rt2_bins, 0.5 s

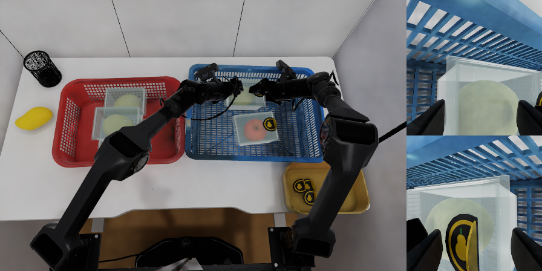R 478 -251 74, 34 61 -72, -5 -75 -66, 59. L 488 -161 74, 43 -61 -67, -3 -75 66, 59. Camera -21 -21 902, 39 -4 -92, -3 -100 3

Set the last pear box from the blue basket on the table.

0 128 129 138 129 128 129 128 128 128 137 129 128 128 119
